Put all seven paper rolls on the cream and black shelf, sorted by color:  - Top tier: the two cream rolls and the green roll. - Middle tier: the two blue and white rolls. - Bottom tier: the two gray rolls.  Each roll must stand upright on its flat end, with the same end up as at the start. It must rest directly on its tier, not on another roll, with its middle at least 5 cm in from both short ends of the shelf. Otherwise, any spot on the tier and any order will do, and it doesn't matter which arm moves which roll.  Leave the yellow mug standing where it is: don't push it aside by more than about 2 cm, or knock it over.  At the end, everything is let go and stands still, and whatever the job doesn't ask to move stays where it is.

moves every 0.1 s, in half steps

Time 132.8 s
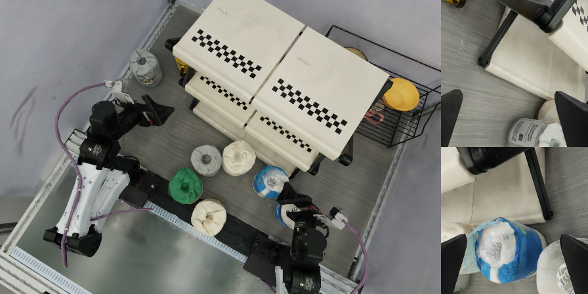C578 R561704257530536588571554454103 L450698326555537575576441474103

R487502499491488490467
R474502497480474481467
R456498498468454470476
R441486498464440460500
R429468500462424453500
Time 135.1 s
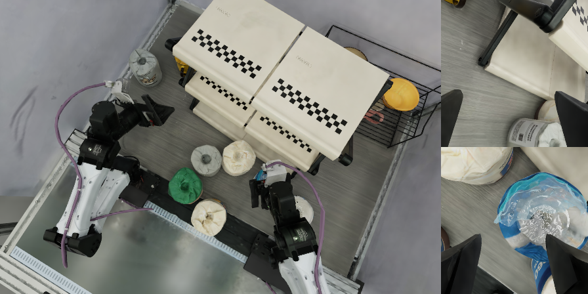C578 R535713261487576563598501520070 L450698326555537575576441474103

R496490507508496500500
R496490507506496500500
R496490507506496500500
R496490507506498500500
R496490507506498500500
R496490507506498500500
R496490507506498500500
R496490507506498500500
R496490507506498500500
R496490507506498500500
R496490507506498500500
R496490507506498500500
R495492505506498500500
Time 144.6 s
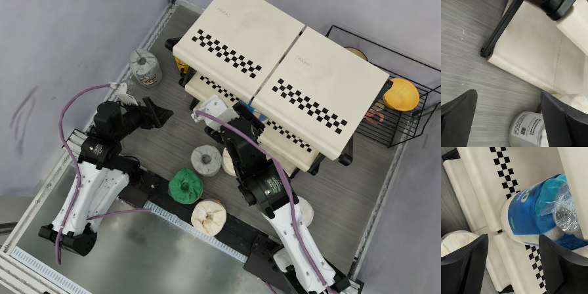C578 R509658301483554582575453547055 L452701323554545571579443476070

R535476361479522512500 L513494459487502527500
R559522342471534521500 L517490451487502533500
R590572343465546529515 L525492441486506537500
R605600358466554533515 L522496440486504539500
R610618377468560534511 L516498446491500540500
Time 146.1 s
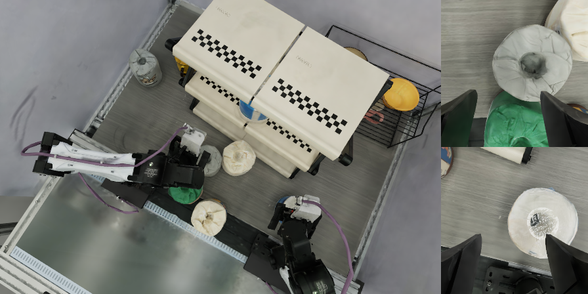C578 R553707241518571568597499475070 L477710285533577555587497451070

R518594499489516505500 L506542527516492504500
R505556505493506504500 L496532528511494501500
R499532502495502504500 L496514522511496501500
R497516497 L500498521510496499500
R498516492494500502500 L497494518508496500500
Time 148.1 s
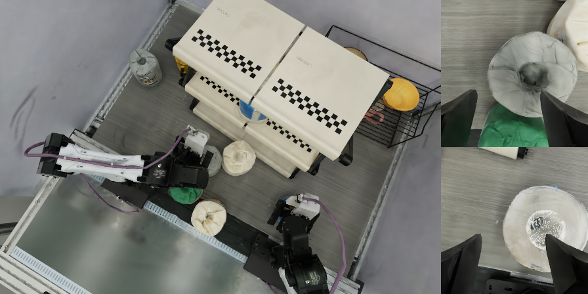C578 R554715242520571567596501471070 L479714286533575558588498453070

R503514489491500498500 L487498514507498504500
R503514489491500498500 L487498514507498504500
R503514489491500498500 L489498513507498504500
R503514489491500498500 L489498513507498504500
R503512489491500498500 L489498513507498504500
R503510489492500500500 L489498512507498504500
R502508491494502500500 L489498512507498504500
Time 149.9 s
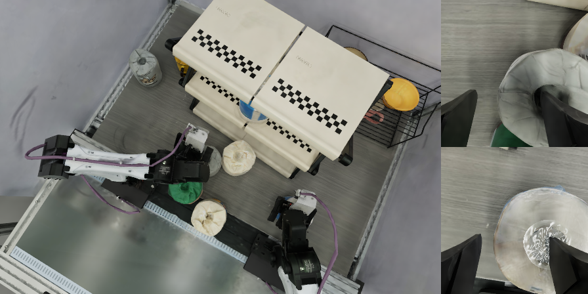C578 R556726243522574563595498469070 L478722292530573562590502456070

R496526501495498504500 L502524499497504503500
R495520497495498504460 L499518496495506505460
R496518495493498504460 L496514495495504505460
R496514493493500504460 L493512496496504507460
R497514490493500504464 L489514497496504509464
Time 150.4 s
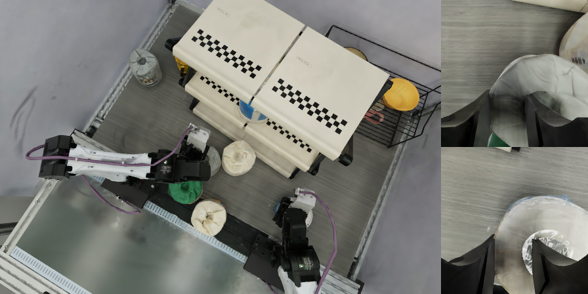C578 R556727245521574563595499470033 L479723292531572562589500455034

R497514490494500502468 L489514497498504509467
R497512490494500502469 L489514497498502509468
R499512490494500502469 L487512498498502507468
R499512490494500502469 L487512498498502507490
R504472491494502500490 L483458507503500503490
R507432490493504498490 L480404516508498500490
R505410490495502497490 L478384519510496499490
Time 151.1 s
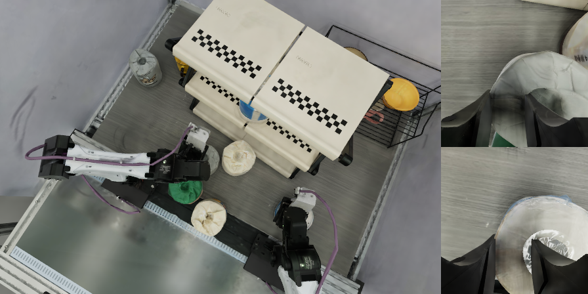C578 R556724243521577560595497470032 L478720292530573562589502454031

R502398499501500496490 L483378520511492495490
R499400504509496493490 L482402524518490499490
R499408502507494490490 L474430526524486510490
R488398510509486489490 L470438532527480509490
R482384516513480486490 L469436538532472501490
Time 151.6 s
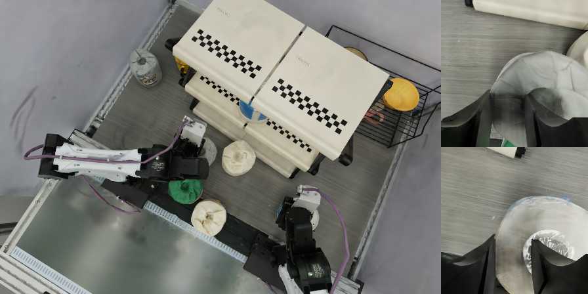C578 R554710244519577561597496475032 L475707295525569568591508458031

R462366526518466484490 L463448540532464489490
R447356532522454481490 L460458543536456479490
R424344540528442475490 L464470542535446461490
R414338548531436470490 L468480540535442448490
R394328566542430465490 L483494542531440433490
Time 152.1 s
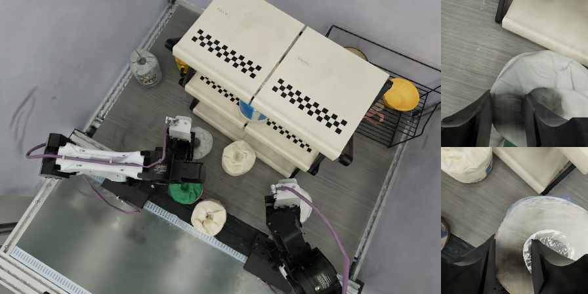C578 R537684251499568573598486515032 L469704301512555582599500486031

R386320581553430466490 L498502544530440423490
R412342613556438463490 L517504560528444423490
R437356643558446463490 L532504574529448427490
R486394639549466474490 L545498585522462446490
R518412622538478487490 L556492586517476464490
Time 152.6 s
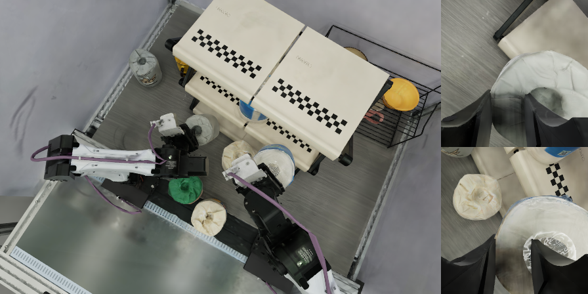C578 R524669272487558581581459542032 L471710311501546589593468515031

R530422583532488501490 L552482572513488480490
R531426558529494506490 L540478559512494490490
R508428535527494509490 L525478537511498495490
R496430524526494509490 L517478522509498495490
R490434517526494509490 L513478511509500495490
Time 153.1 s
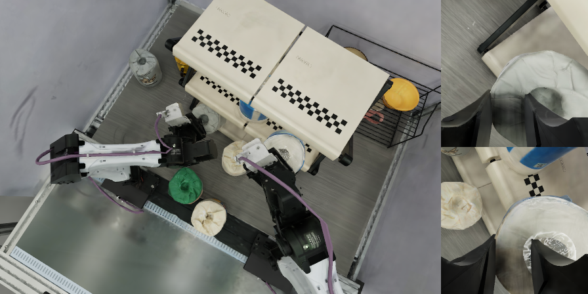C578 R530668279487556582580457542032 L476711319500544590591463518031

R492434517524496510490 L509480510509498495490
R494434516524498510490 L507478509509498495490
R496436516523498508490 L505478509509498495490
R496436516523500508490 L505478509507498496490
R496436516523500508490 L505478509507498496490
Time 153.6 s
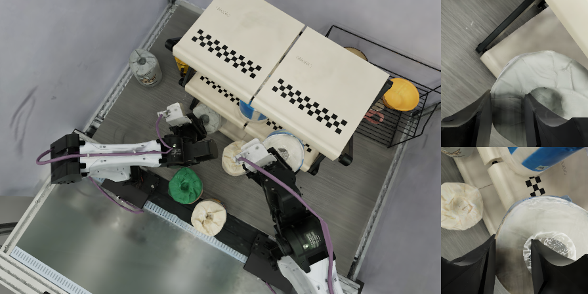C578 R529668279486556582579457543032 L476711319500544590591464518031

R496436514524500510490 L503480510507496496490
R496434514524500510490 L503478510507496494490
R498434513524500510490 L505478509509496493490
R498434513524500510490 L505478509509496493490
R496434514524500510490 L503478510507496494490
R496434514524500510490 L503478510507496494490
R498434513524500510490 L503478510509496493490
R498434513524500510490 L505478509509496493490
R496434514524500510490 L505478509507496494490
R498434513524500510490 L503478510509496493490
R498434513524500510490 L503478510509496493490
R498434513524500510490 L503478510507496494490
R498434513524500510490 L503478510507496494490
R498434513524500510490 L503478510509496493490
R498438513523500508490 L503478510509496493490
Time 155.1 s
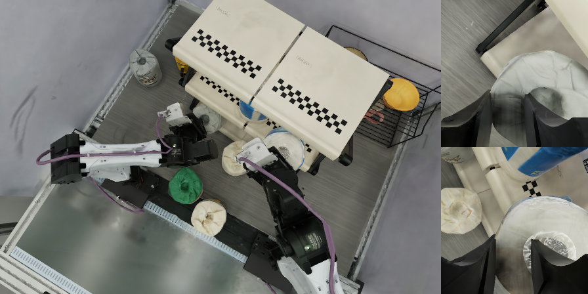C578 R529664281485552584580456541031 L476711319500544590592464517031

R498454509518500505490 L503478510507496494490
R499474502511500503490 L503478510507496494490
R502486499 L503478510507496494490
R501490498 L503478510509496493490
R501490498 L503478510507496494490
R515508510498500499490 L520472527508496491490
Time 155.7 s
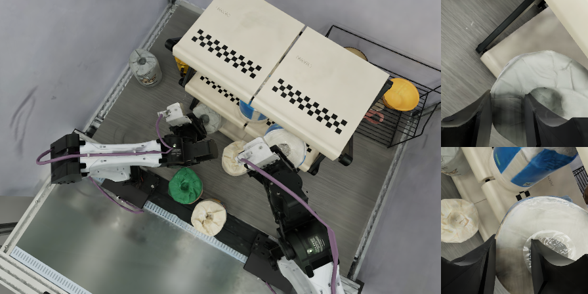C578 R529661282484548586580456540031 L476711319500544590591464518031

R529524523493500498490 L537464548509496489490
R537536535491500496490 L546470560510496491490
R531548543491498496490 L554476559507498490490
R512550536493494498490 L545498541507502494490
R503548524496492499490 L531516529503504495490
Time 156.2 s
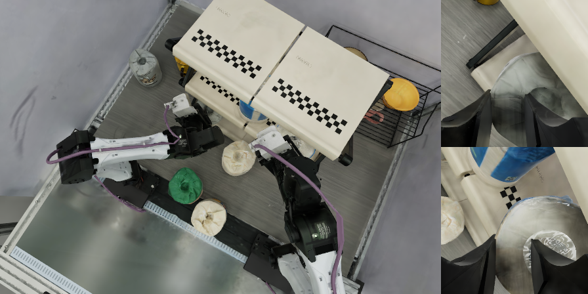C578 R536664288488550585581456538031 L480711328496541591591464520031

R496536509498492499490 L523514514503504495490
R496522501500494500490 L514512506501502496490
R495514497502496499514 L511506503501502496514
R496514495500496500514 L511502501500502494514
R498514494500498500513 L509498502500502494514
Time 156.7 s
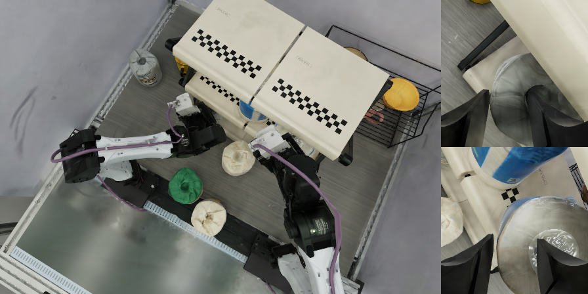C578 R536666289485550586580455540043 L483713330498540592591462519043

R498516494
R498518494 L498504499
R500518494 L497506497
R500518494 L497506497
R503518466487504499511 L487488477495502504511
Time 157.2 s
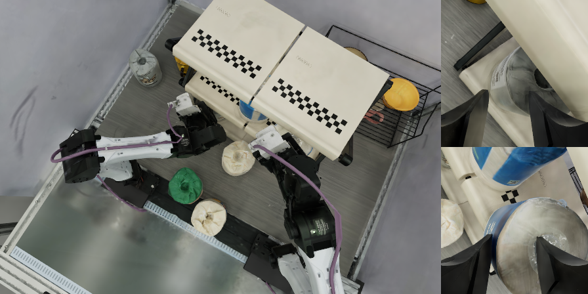C578 R536666289485549586580455539046 L483713330498540592590461519046

R505516438480508497511 L479472456494504502511
R506504426480508495508 L473452449497502503508
R506492419480508497500 L476428451504498499500
R500486421482506501500 L480430445498498492500
R498488421483506505500 L479446435490500493500
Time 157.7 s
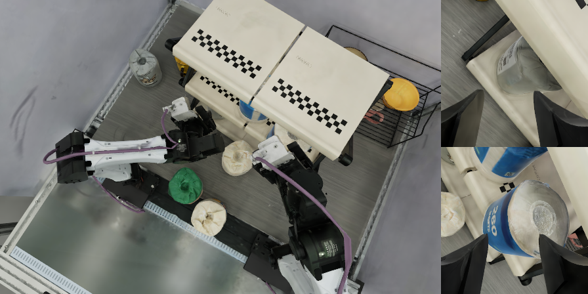C578 R536659282487548587580454538055 L481706323499541591590461518055

R480546424479506514500 L481490418471506485500
R465604427476504526500 L486522406454508476500
R455670436471500531500 L507544429443510460500
R447702455470498534500 L528556452440508451500
R446702478476500534535 L541572469440508451460
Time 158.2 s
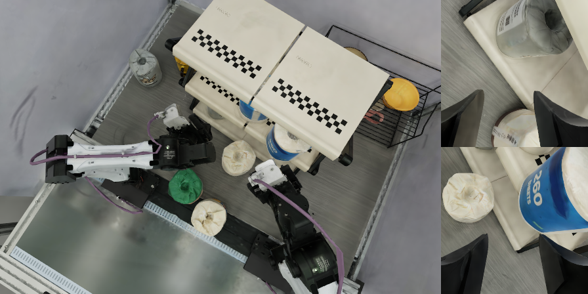C578 R532677269481553583585467541060 L482709311513559579583449525050

R446692493483500534535 L554574478439510447460
R449680498489502534525 L562572476441514446460
R454674499493504533500 L563566474442516444483
R458660498494504531500 L563556472450518448490
R462648498494504529500 L561552472454520455500
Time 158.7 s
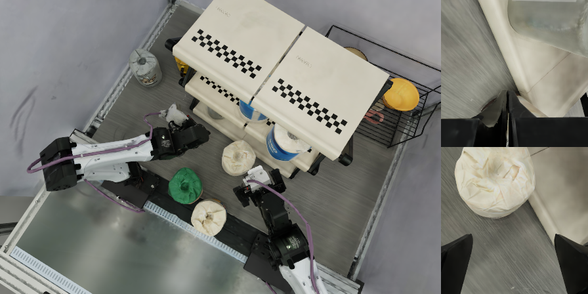C578 R526711268475556579590482541090 L486724311530576558568440543000

R472620496494504523500 L550538477463518465500
R479602493492504515500 L540530480471516473500
R485568490491502511500 L530518481480514483500
R487546489492500509500 L523508479488512489500
R489534484491500507500 L518502482491512492500
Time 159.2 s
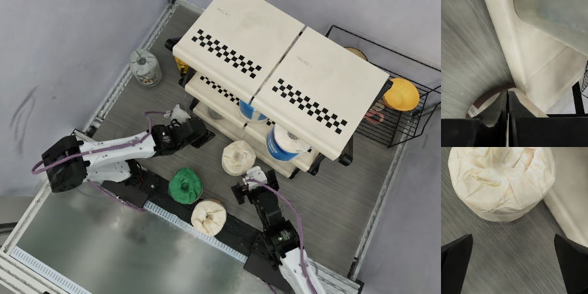C578 R524722270473553580591488539090 L490729311540578548562439549000

R494538481488500503500 L512502484494510493500
R497544474486500502500 L510504485495510495500
R498548471484498501500 L506506486495508497500
R498550471484498501500 L504506486496508499500
R498550471483498499500 L504508486496508499500
R498550471483498499500 L504508486496508499500
R500550471483500499500 L504508486496508499500
R500550471483498499500 L504508486496508499500
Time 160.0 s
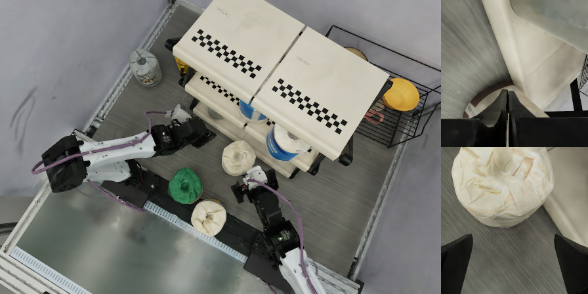C578 R523721271472551582592489538090 L491728310542578547561438549000

R500550471483498499500 L504508486496508499500
R498550471483498499500 L502506487496506499500
R500550471483500499500 L503506489496506499500
R500550471483500499500 L502502493
R500550471483498499500 L503500495
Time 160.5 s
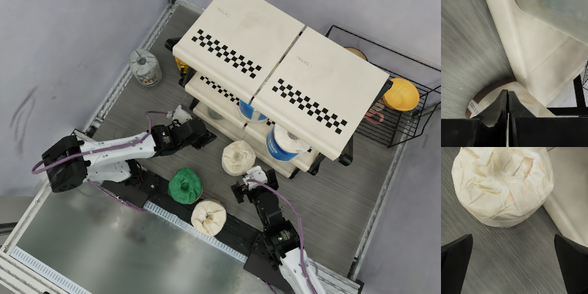C578 R523721271472551582592489538090 L492729309544578544562438548000

R498550471483498499500
R498550471483498499500
R500550471483498499500
R500550471483498499500
R500550471483498499500
R500550471483500499500
R500550471483500499500
R499544473483500499500
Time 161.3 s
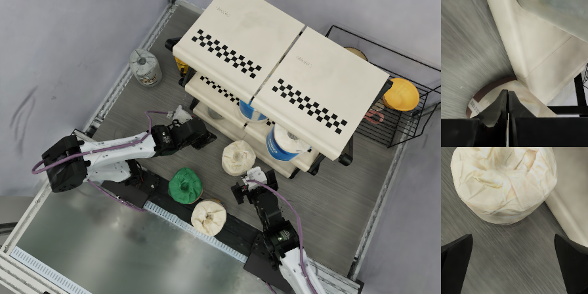C578 R523722270472552581592489539090 L492729308544579543563438548000

R498536478485498500500
R500534479485498500500
R500534479487500499500
R500534479487500498500
R500534479487500498500
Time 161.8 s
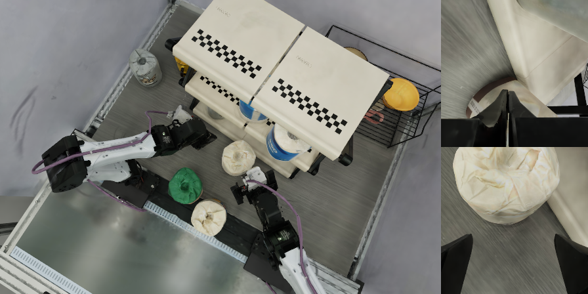C578 R523722270471552580591490539090 L492729308544579543563438548000

R502534479487500498500
R495562476485502504500 L510504499494502493500
R488588474482504511500 L522506498488506487500
R484608482484504515500 L542502501482510482500
R481602493488506516500 L556494501479512479500
R482582511492508515500 L565492488477512479500
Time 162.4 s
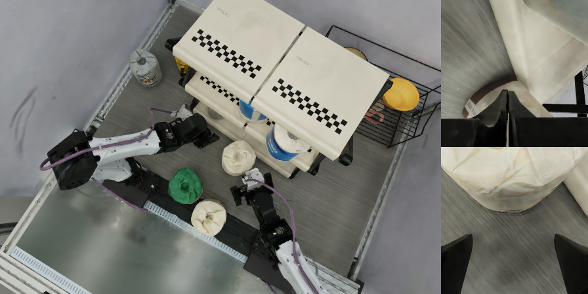C578 R522738267472558577593496537090 L495733309548581535562441552000

R483562521496510516500 L573484479479512479500
R479526541504508513500 L574474477486506481500
R476504555506506513500 L570474476492502486500
R475494559505502509500 L562472470499498488500
R474486568505500505500 L559472466504494491500
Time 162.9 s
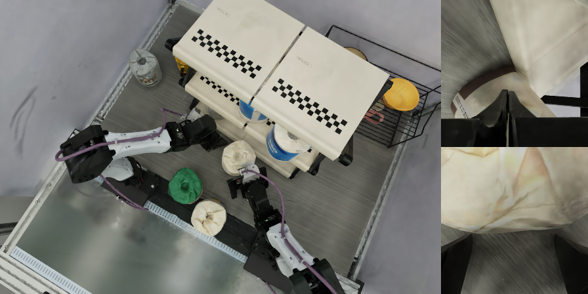C578 R519745273472559576594499535090 L503735305552581526562443554000

R465466568513498509500 L562464453498502486500
R461454559518494512500 L566456446493510481500
R460442549523494514500 L563452438485518477500
R451422554530492518500 L567446422478526473500
R446410543528490519500 L554432420474526474500
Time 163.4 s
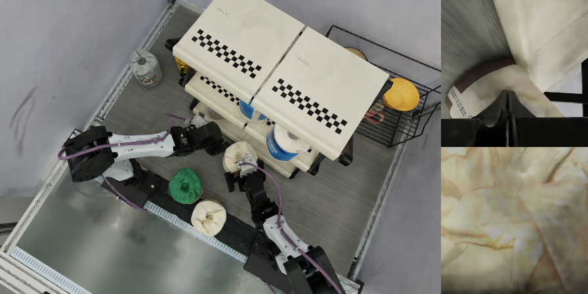C578 R517744279471558576594500535090 L506734301552581527562442553000

R440398536526490519500 L544414413468528474500
R437388528524490518500 L533406413466528474500
R436382524522490519500 L525396414464526475500
R437374526522490519500 L522390417465526473500
R439374528524490518500 L523390421467524472500
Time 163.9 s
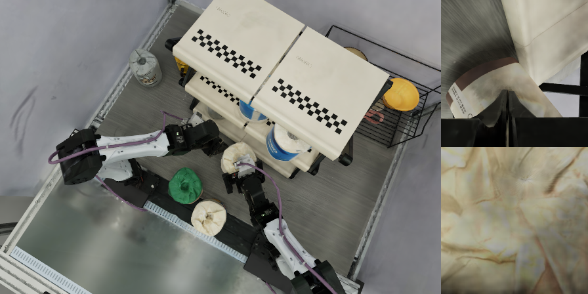C578 R515739277471559575593499536091 L504728298552582523562445556000

R440376530526490518500 L527394421469526471500
R440378530526490519500 L530396423471526471500
R445392532527492521500 L535410426473526470500
R447402534527492521500 L540420428475526472500
R450412535527492521500 L542428428475526472500
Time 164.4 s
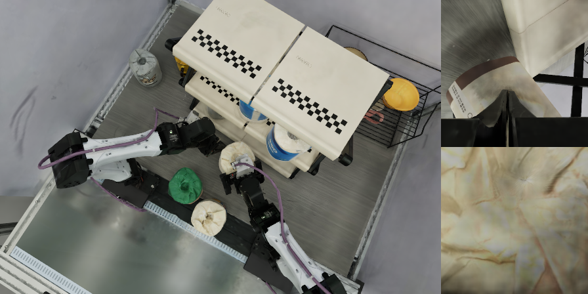C578 R513733277471559575593498537091 L502723297553582521561446557000

R450414535527492521500 L542432430475526472500
R450414537527492521500 L543430432475526472500
R450414537527492521500 L545430431475526472500
R450414537527492521500 L545430431477526471500
R450414537527492521500 L545430431477526471500
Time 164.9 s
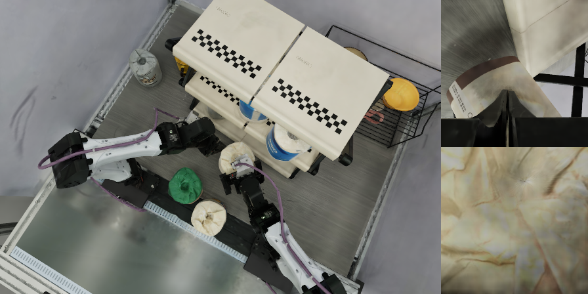C578 R513733277471559575593498537091 L502723297553582520561446558000

R450406529523492521500 L533420426474528474500
R449400519520490517500 L522408419472530475500
R447374511520490517500 L511378414473532472500
R445356505520488517500 L503354410474536468500
R445326503522490519500 L499322411479538462500
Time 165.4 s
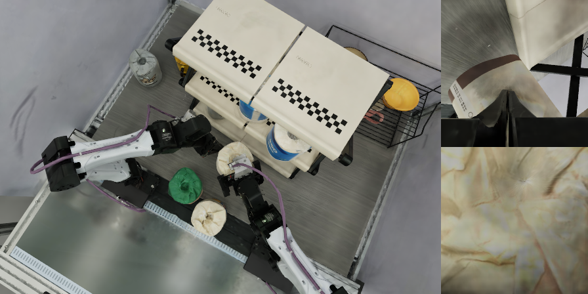C578 R511724275469559575592498539091 L499714295555581517561446558000

R449310502523490521500 L498302413482540457500
R451300502523492521500 L496292414484542452500
R452298499523490523500 L496292412488544449500
R454304499525490522500 L494298412491544448500
R457310496526488519500 L494304412494546452500
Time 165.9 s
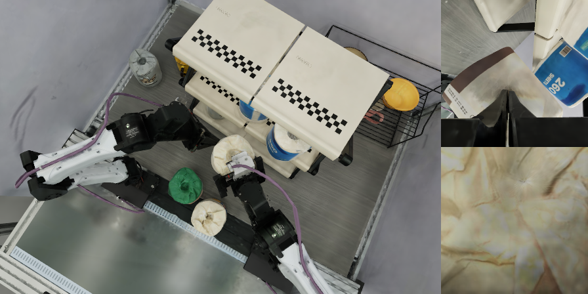C578 R508694274466551579591498541091 L496682293572567518551431551000

R455322503524486518500 L494310414496546451500
R453334509523486514500 L493312417499546452500
R451334510523484514500 L496314422504544449500
R448336509525482516500 L501314425508544450500
R453332509526480518500 L513320428510546449500
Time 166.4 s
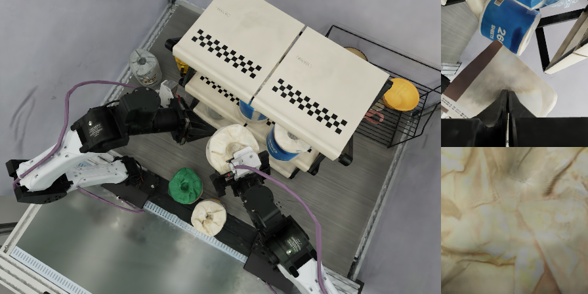C578 R506668275463542583591498542091 L495654293585549521537417542000

R455330511526480519500 L520326432512548453500
R457332517526480519500 L526336438514548454500
R458336520528480519500 L528342444516546456500
R466344533528484517500 L534352453519544457500
R471352544528486517500 L541364461520544461500
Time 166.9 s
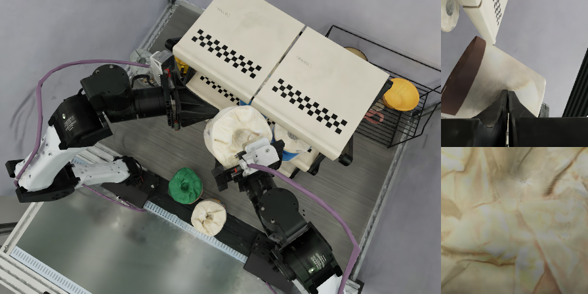C578 R506636279461526588591499540091 L498619295596517521511404526000

R486370568525492514500 L558386483520542467500
R500388587524498512500 L573406500517540472500
R514418608519504509500 L590436516513540480500
R522440619514506506500 L598460524508540483500
R520460619511502503500 L600484521505542488500
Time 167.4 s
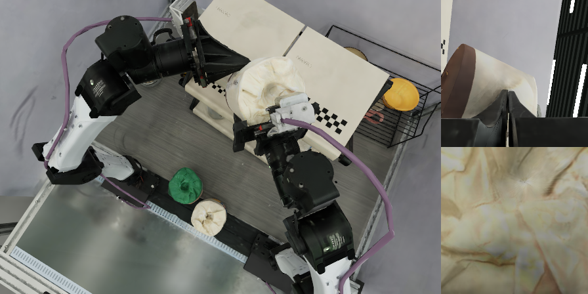C578 R518621298476518595597500524091 L512602313597497524494401515000

R517472618509500504500 L596494514504544491500
R512482607509494504500 L589504497504546493500
R505488598509492504500 L583510485504548493500
R498494586509488502500 L572514469503548495500
R492494579511484501500 L565512458505548495500
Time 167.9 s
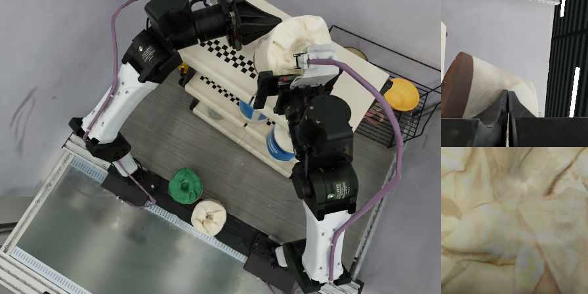C578 R532623317490522597600500510091 L527604333596492525488402514000

R485492571511482501500 L557510446505550495500
R481494564511480503500 L555510438505550495500
R474506562507480502500 L549510430505550496500
R471520560502480501500 L547510424505550496500
R468508561509480502500 L541508419505548496500
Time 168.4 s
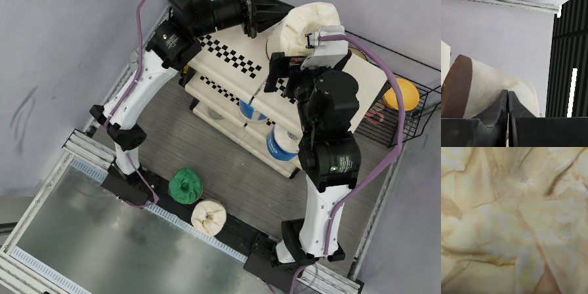C578 R539628326495525597600500505091 L535610344596490525486402515000

R466500562513478502500 L540506414505548496500
R462502542513478502500 L536518407506548500500
R458502529513478502500 L528526402506546500500
R452494522513476502500 L522518396506546500500
R451478516515476502500 L517502385508546498500
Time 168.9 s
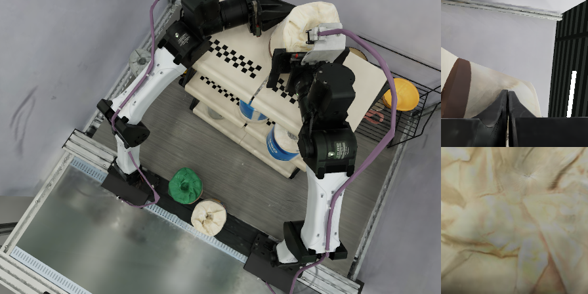C578 R541634330497528596600499504091 L538616349596489525485402515000

R448472515516476504500 L512494382507546502500
R448472515516476504500 L512496382505546505500
R448472515516476504500 L514496382504546505500
R448472515516476504500 L514496382504546505500
R448472515516476504500 L512496382504546505500
R448472515516476504500 L512496382504546505500
R463480510511482503500 L511498414503534503500
R477488507507490502500 L508498448501520502500
R488494503504494501512 L504500472501510502500
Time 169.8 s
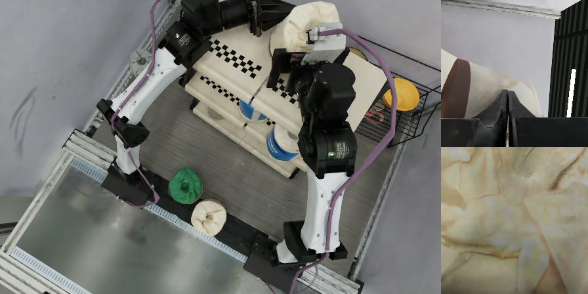C578 R541634330497528596600499504091 L538616349596488525484402514000

R498500501500500500512 L501500496500502500500
R501496487500500500509 L500498506498504501500
R502496472 L498498515497506503500
R501492454 L489494526499504504500
R500484435 L476488534501500504500
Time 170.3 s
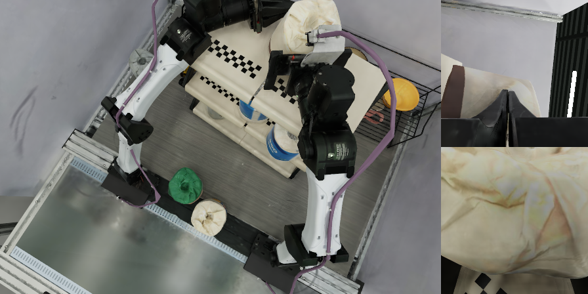C578 R541635330496528596600499504103 L539617352596490525486402515000

R496472422501498498500 L454482530509494508500
R495466418505498495500 L440474521517490510500
R486472408501498487500 L414472518530484518500
R478482402499496482500 L389476526537478527500
R469492392494494471460 L347470525550470536540
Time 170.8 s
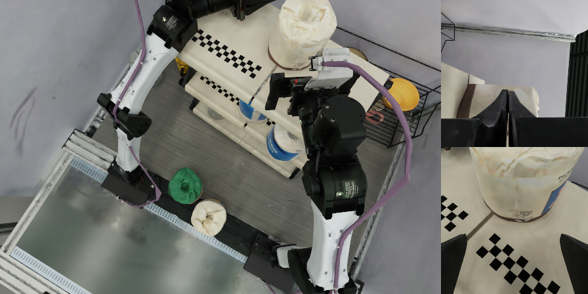C578 R539626314495523597600495506097 L527624367593502536499400508004

R468510382489494462460 L316452517560466541540
R472526379484492451460 L299448503568466547540
R474544381480492443460 L300462499567466554532
R481564389475492434460 L315510501556466563528
R485578396471492429460 L329552512543466571517
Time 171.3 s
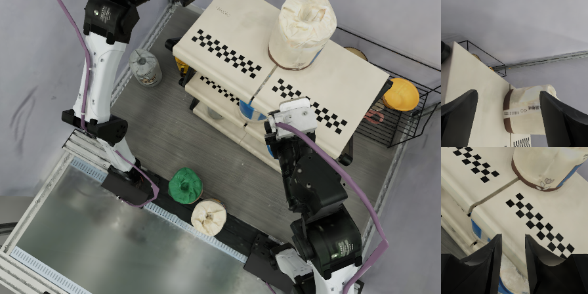C578 R529625292491526596594470516019 L490620374579511560530407478069

R489592410469490428476 L348598512525470574500
R495598416466490426487 L360618511517472574500
R505610430465490429500 L371632501509476574500
R511616438464490431500 L379630493506480573500
R519624449460490434500 L387624489508484571500
